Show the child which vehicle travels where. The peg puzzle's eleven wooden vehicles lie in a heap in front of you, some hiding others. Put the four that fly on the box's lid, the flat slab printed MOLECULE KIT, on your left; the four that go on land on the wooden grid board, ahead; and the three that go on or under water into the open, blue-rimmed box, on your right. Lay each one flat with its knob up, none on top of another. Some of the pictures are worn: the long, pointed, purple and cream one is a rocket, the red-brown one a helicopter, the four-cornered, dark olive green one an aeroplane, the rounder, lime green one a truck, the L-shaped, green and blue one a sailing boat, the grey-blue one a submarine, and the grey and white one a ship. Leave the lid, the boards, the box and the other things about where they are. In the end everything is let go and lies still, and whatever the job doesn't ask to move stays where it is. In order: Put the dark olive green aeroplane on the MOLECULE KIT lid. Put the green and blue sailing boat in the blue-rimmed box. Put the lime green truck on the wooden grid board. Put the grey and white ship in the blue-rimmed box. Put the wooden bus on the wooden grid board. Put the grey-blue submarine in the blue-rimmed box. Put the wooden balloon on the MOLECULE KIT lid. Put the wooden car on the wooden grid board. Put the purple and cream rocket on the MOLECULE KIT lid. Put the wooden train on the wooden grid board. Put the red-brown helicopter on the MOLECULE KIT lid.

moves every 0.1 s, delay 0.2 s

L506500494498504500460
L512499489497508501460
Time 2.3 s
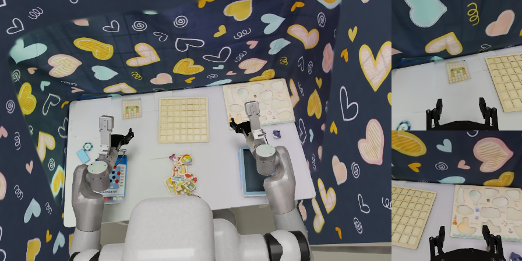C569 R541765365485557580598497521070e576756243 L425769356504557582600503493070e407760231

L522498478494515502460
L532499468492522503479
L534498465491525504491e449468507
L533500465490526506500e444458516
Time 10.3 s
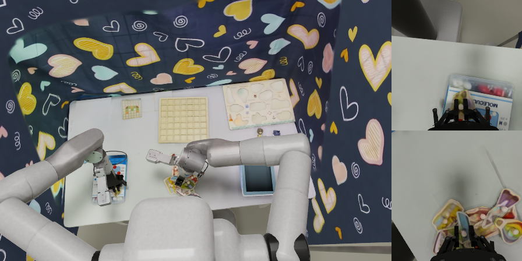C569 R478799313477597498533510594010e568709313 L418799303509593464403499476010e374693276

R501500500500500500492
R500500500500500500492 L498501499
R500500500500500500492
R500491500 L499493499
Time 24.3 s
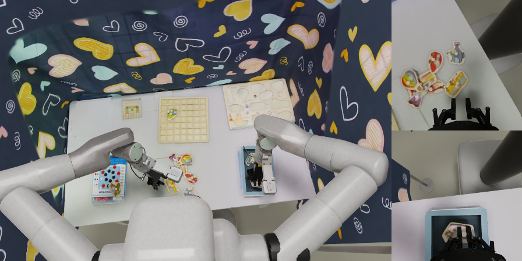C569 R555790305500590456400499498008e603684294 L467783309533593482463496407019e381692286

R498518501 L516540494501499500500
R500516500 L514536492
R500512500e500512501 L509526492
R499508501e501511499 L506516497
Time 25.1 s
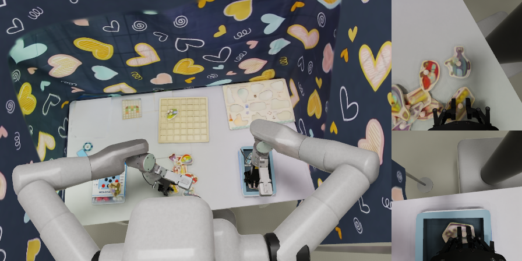C569 R554798305500590456400499497009e601690296 L474801306533593483464496407015e387702291

L500501501500500500493
L500500501500500500493
L500500500500500500493
R500490501 L500490500
R500480501 L500479500
R501474502 L501471502e492491494
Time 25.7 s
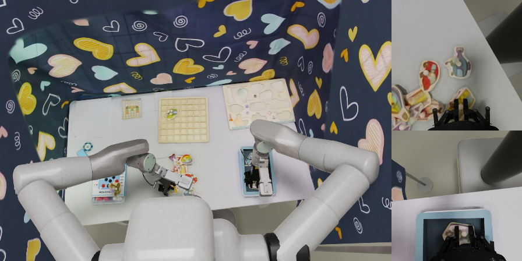C569 R554798305500590456400499497018e601690296 L474801306533593483463496407009e387701291

R501473502 L501470502e492492494
R501483502 L502482502
R501494502 L502493501
hold
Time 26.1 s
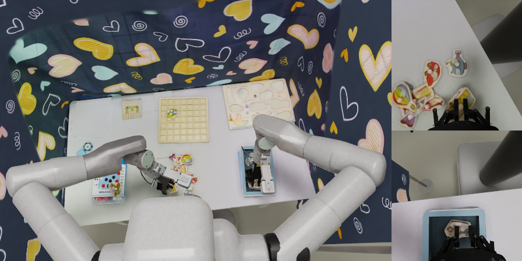C569 R554789305500590456400499497018e603686294 L474791306533593483463496407009e385699290

hold
hold
hold
hold
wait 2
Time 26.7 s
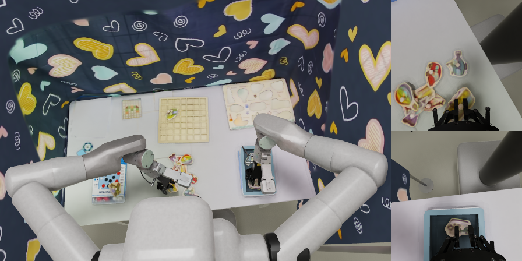C569 R554789305500590456400499497018e603685293 L474791306533593483463496407009e385698290

R491498500 L500497509500499499493
R482495500500501500500 L500495518500498499493
R460491501501503500500 L500493539501495500493
R444488502502505500500 L501491553501493500493
R435488502502506499500 L501492564502491500493
R433490502502507499500e460489533 L501495567502491500493
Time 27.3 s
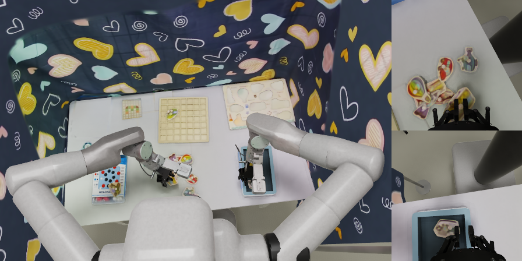C569 R544786305498590457400499503018e599684297 L474788316535592484468496405009e387698291

R432494501502509499500e456491532 L501499568502491500493
R432496502503510498500 L501502568502491500493e527512516
R433500502502511498500 L501507563501492500493e530516516
R434503500502512498500 L502510559500492499493
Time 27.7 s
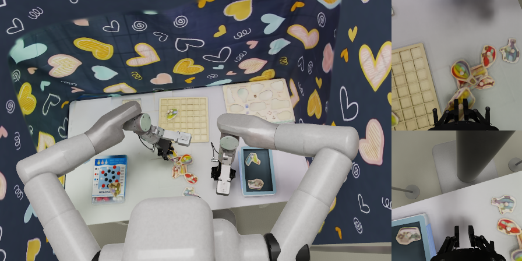C569 R514782305493592460402501519018e582681309 L473786346536593492481499402009e396698298

R451504499502510498500 L501510544500494500493
R467503498501506499500 L501508529501495500493
R484502499500503500500 L501505512
R493501499 L501502503
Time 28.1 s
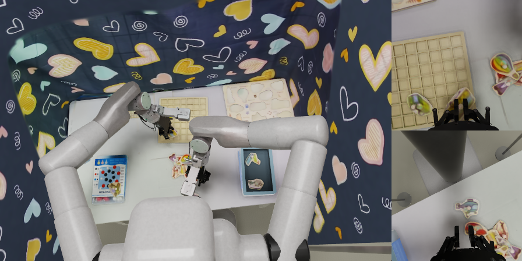C569 R495783305490593464406503533018e570683315 L472789364537593496490500401009e406703303

R497501500
R497501500
R498501500
hold
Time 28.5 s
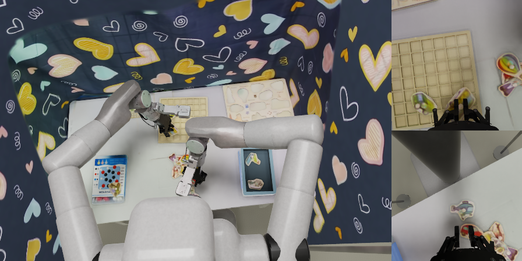C569 R493784305490593464406503534018e568684316 L472790365537593497491500400009e407703304

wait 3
R497507496 L500505501
R495514493 L500509502
R494528486 L500515501
R492539482 L500519500
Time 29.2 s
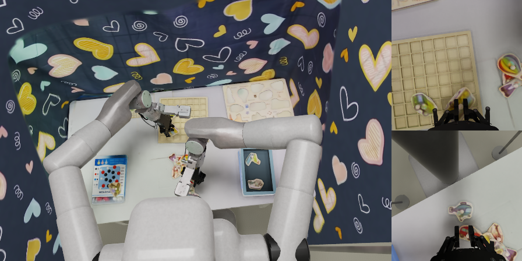C569 R492785304489593464406502534018e567685316 L473791365538593497491500400009e408704304

R494534483 L499517499
R497525487 L499512499
R499515493 L499508500
R500511494 L499507499
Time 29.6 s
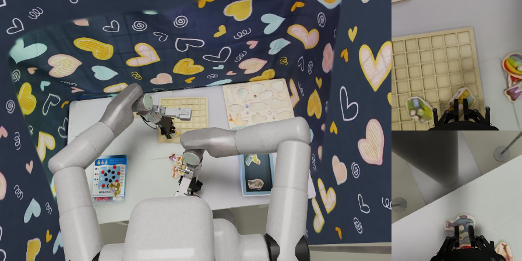C569 R489797299489593464406502534018e562692317 L473797365538592497491500400009e410707304

R500505498500500500482 L498505499500501501514
R501503499500500500482 L498502500500501501511
R501501501500500500490 L499501500500500500509
R502501501500500500492
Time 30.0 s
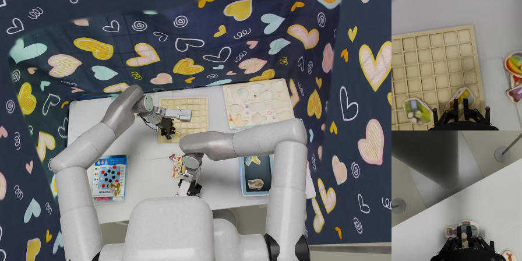C569 R489801297489593464406503534009e561694317 L473799365538593497490500400014e410708304

R502501501500500499492
R502501500500500499492
R501490500 L500492500
R501479500 L500483500
R499472501 L500477501
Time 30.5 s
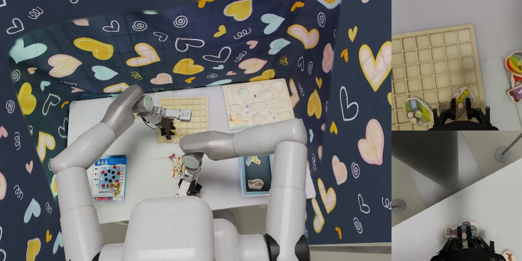C569 R489800297490593463406503534008e561694317 L473799365538593497490500400019e410708304

R500471502 L500477501
R500482502e508493498 L500486501
R500492502e505499499 L500494501
hold
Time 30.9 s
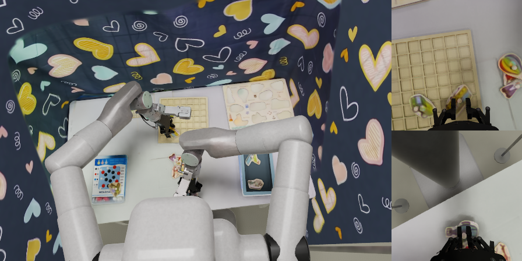C569 R489791297490593463406503534008e563689317 L473791365538593497490500400019e408704304

hold
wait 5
R509498502500499501492 L501498498499499501500
R518497505 L502496495
R539494512499498501492 L504492489499497503500
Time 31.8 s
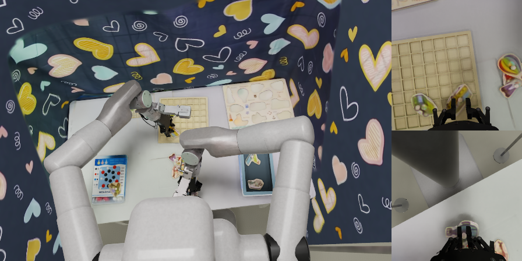C569 R490790297490592463406503533008e567688316 L473790365537593496491500400019e408703304

R554492516499497501492 L506489484499494505500
R564493520499498501492 L510484477498492506500
R566493520499498501492 L511482472496491507500
R567496521499498501492 L512483469496490508500
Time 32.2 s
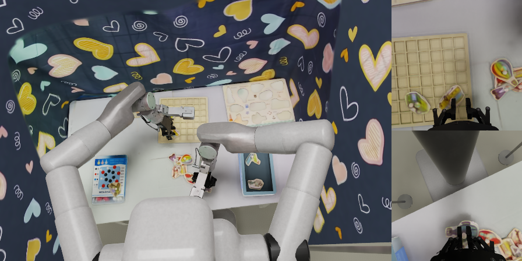C569 R505788301490592461404502529008e577686312 L475787360532595496498497400019e406701304

R567498521499499501492 L513485469496489508500
R568501521500500501492 L514489468495489507500
R568503521500500501492 L514492469495489507500
R565505520 L513496472495491505500
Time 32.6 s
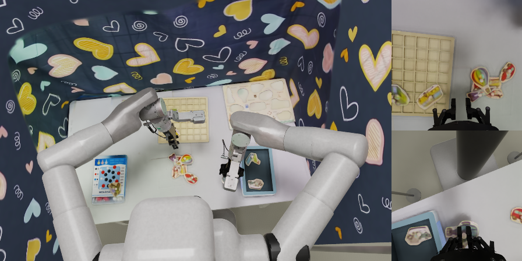C569 R531787309490590458403501524008e593683303 L479781347522597494516490402019e406698304

R563507519500500500492 L511499476495494504500e512480505
R547506514 L505500486497496504500
R532506509 L500499497501498504500
R514503504
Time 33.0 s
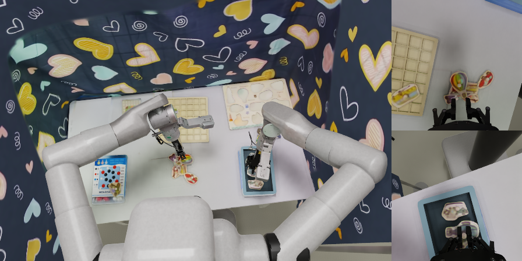C569 R556788317490590458402500522008e602684295 L484780336517598488529483406019e409696305

R505502501
hold
hold
R499504499 L501509499501500501500
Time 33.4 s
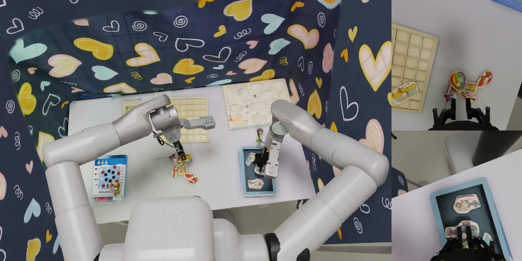C569 R561790318490590458403500523008e603684294 L484779336515598489531485406019e410693306

R498508498 L502517498503499501500
R499515498 L504533494504499501500
R499519499 L506544492506500502500e506526500
R499516499 L506538491e509516502
R499512499 L504527493
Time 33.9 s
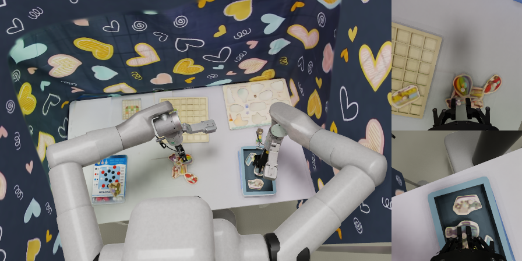C569 R561794318490590458403500523008e603686294 L485788337513599496533492406019e411698306

R499508500e499510501 L502516500
R499507500e500509500 L501512499
R500505500499500500514 L501506500500500500482e506492502
R501502500499500500510 L500503501500500500482e505490502
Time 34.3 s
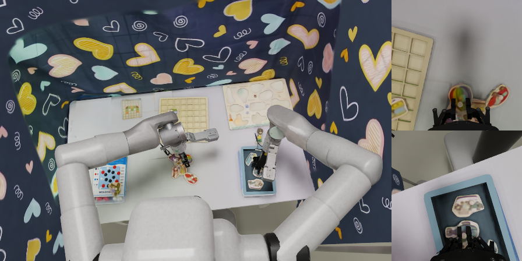C569 R561798318490590458403500522008e602689295 L487798334512599497532493405019e414702306

R500500500500500500508 L498500504501500501490
L499500502501499500493
L500500501500499500493
L500501500500500500493
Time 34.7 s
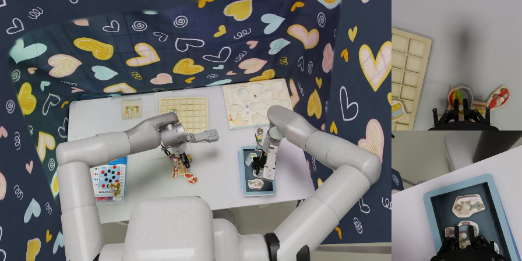C569 R561799318490590457403500523018e602690295 L487799334512599497532493406008e415700307

R500490501 L500492501
R500480501 L500483500
R500474502 L501477501e500475501
R500473502 L500476502e501471501
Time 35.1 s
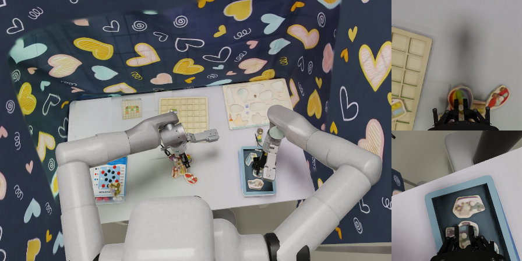C569 R561796317490590457403500523018e602689295 L487797334512599497532493406008e415699307

R500483501 L498485505
R500494501 L499494503
hold
hold
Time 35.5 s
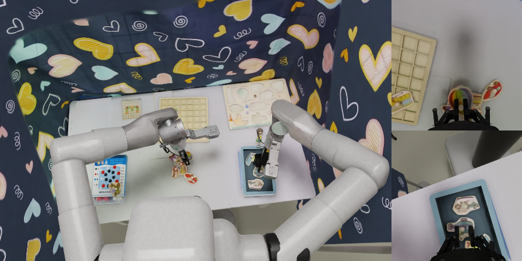C569 R561789318490590457403500523018e604685293 L487790335512599497532494406008e414691307

hold
R495498500 L492499499500504499493
R489497500500502500500 L483498499500509498493
R475493501500504501500 L463496500502516497493
R465491501501505501500 L449495499503523496493e467467484
R455489501502507501500 L438494498502526496493e460470478
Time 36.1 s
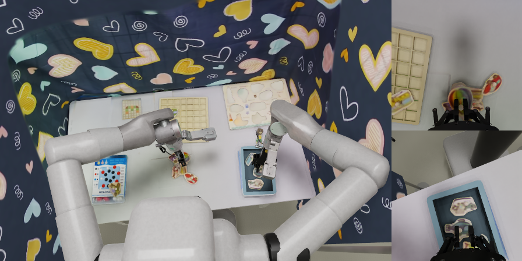C569 R558788317489590458403500526018e604685293 L482790334514599496522493403008e411688305

R450489500502509502500 L435494499501527495493
R447490500502511503500 L434495499500526494493
R447492500502513502500 L433496499500525495493
R447494500503515502500 L432497499499525495493e456514469
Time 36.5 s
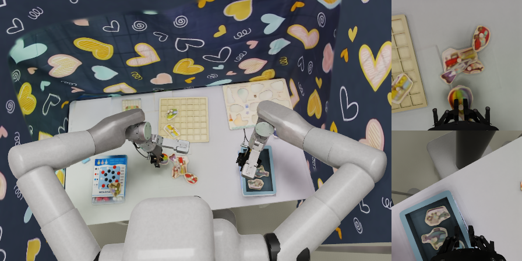C569 R541784317482591462408498538018e601683296 L460788332520598492482496402008e396679297

R447496500504515502500 L431497500499526494493e458523469
R447498498503517503500 L432501499498523493493
R447499497503519503500 L431502499498522494493
R453501496503518502500 L432505500497520495493
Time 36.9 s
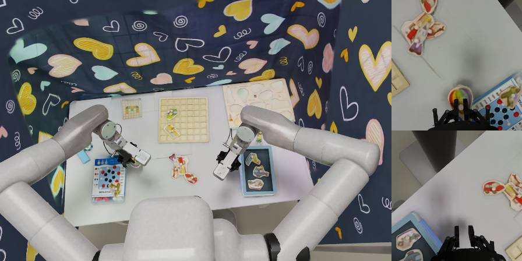C569 R520782318471592472420493559018e597683299 L433786330523596482444498417009e382682286

R457502495503516501500 L433508500497518496493e492518494
R470502495502511501500 L450509500498511498493e495516497
R481502495501506501500 L468508500498505498493
R491501498500503501500 L486504500
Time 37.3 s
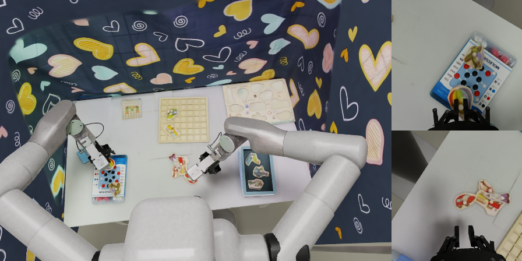C569 R503782318464592485438488578018e593685303 L407788328522593472422500438009e378686281

R496500498 L495502501
R498500499
R498500499
hold
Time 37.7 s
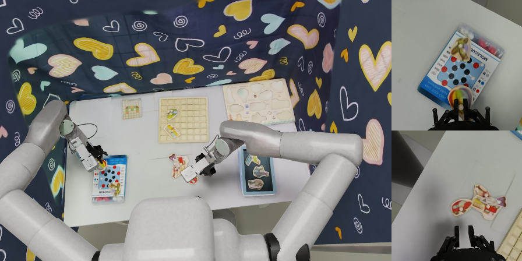C569 R499783317462592487441487580018e592686304 L401789328522593470420500440009e377689281

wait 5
R496507498 L503503499
R492514497 L506506497
R487528493499499498500 L505513497
R482539491 L503519498
R484535491 L500517498
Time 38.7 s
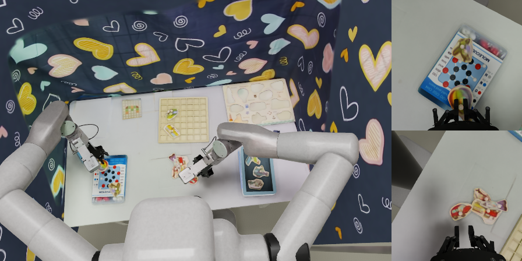C569 R496788316462592487441487580018e588690307 L403792328523593470420500440009e378690282

R490526492 L500512498
R496517497 L500508500
R498512498 L500506500
R499506500500500500482 L499504500500500501514
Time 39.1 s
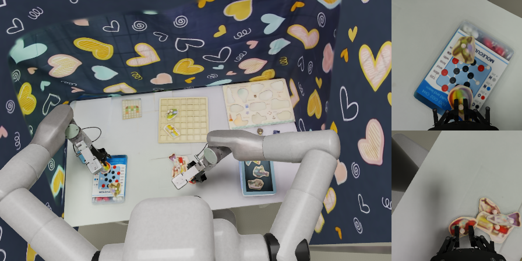C569 R491798314463592486441488579018e582695310 L403797327523592470420500440009e379692283

R500502500500500500482 L500502500501500501511
R501501501500500499490 L500500501501500500509
R501501501500500499492
R501501501500500500492e502503498
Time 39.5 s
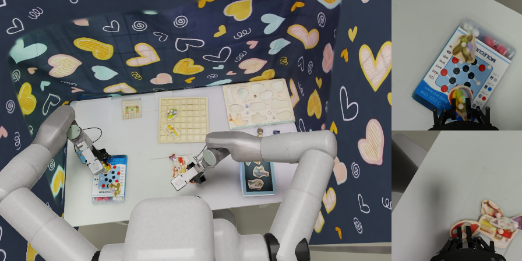C569 R490800313463592486441488579008e581697310 L403798327522593470420500440018e379693283

R502501501500500500492
R502501500
R502491500 L499492500
R502481500 L500485500
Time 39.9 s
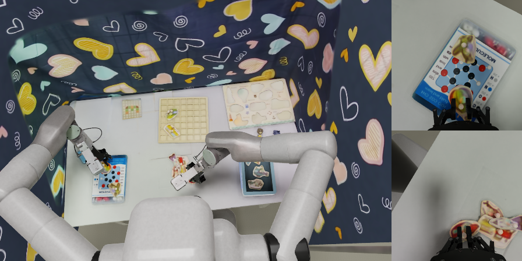C569 R490800313463592486440488579008e581697310 L403798327522593470420500441019e379692283

R499474501 L500481500
R499472502 L500481500
R499482502 L500489500
R499492502 L500496500
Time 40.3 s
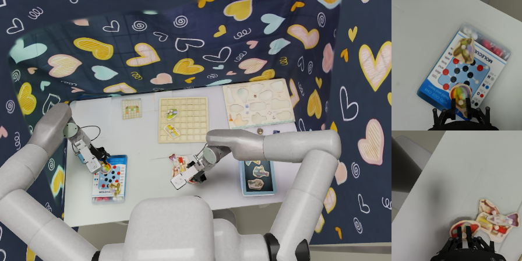C569 R491793313464592485440489580008e583694310 L403792327523593470420500440019e378690282

hold
hold
L500501498
L500501498
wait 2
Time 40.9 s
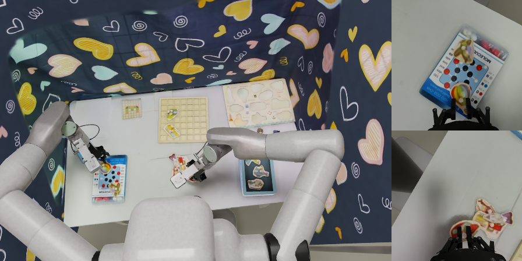C569 R491790313463592486440488580008e584692309 L403790327523593470420501440019e377689281

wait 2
R501499509500503499492 L507498501
R502497518499506499492 L514495502
R503494539499512499492 L534490505500501498500
R505492555498516499492 L548487507
R506492565498519499492 L558486508500502497500
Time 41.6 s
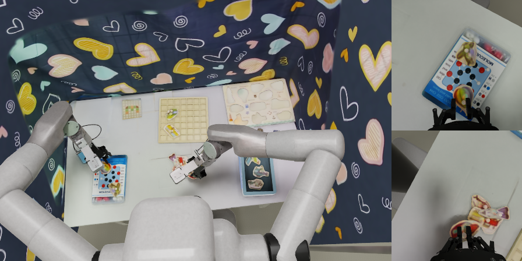C569 R491789318463592487445490583008e584692309 L407790328523593470420500440019e378688282

R506494568498520499492 L561487508500503497500
R506497568498520499492 L562489508500503496500
R506500567498520499492e481515508 L563490508500503496500
R506503565497520499492e477518509 L563494508499503495500
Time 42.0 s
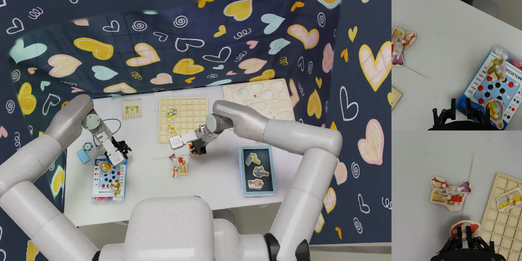C569 R493786343462592494469494595008e580693311 L429785331526592469419503441019e384686289

R505507564497520500492 L563496507499503494500
R504509562497519500492 L560499508499503495500e536501522
R504510560497518500492 L558500507499503495500e538502521
R501509543498513501492 L541502506500503496500
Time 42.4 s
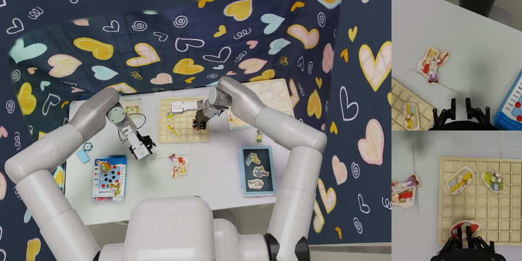C569 R496787370463593501497498600008e571698314 L453782335531589467418508444019e395687297

R499507528499509501492 L526502504500502497500
R498505512499504500492 L513501502
R498502504 L506500501
R497501499
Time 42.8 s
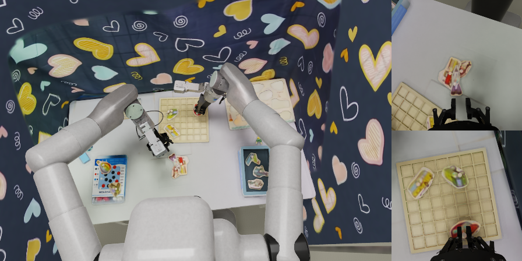C569 R497789386463593505514500599008e558702317 L468782337534588466417512446019e404688303

R499501499
R499501499 L502499500
R499501499 L502499500
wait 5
R498504499 L504507498
